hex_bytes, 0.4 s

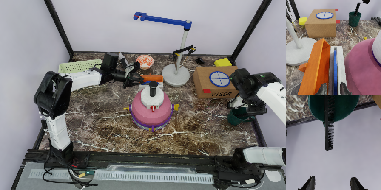R 515 655 389, 68 73 12, 10 -26 96, 50. L -6 699 567, 94 35 3, 4 -1 -100, 18. Camera 863, 0 83 56, 100 0 0

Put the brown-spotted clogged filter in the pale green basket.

80080080080080080074981A8228F87D97F9805CEB
